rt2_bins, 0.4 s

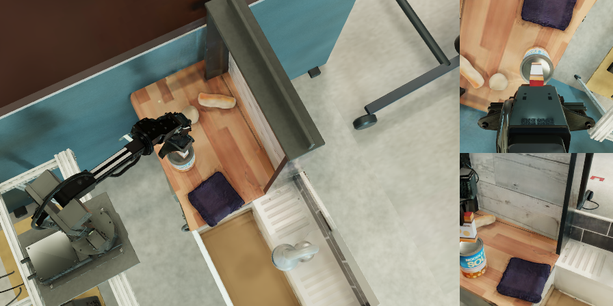R 253 86 258, -1 1 -100, -92 -40 0, 10. Camera 222 -214 1353, 11 20 -97, 88 -47 1

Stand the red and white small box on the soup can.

0 128 128 114 128 127 128 225
